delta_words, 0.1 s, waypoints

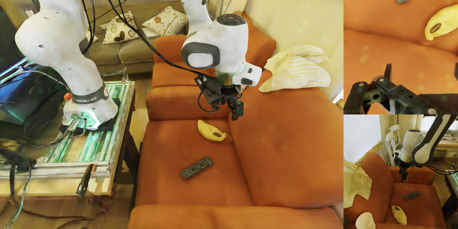R 192 483 460, 16 99 2, -26 2 97, 88. Camera 827, -5 72 69, 100 6 0

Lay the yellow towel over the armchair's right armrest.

R right 36 up 84 away 30 tipaway 1 cw 3 tipright 1
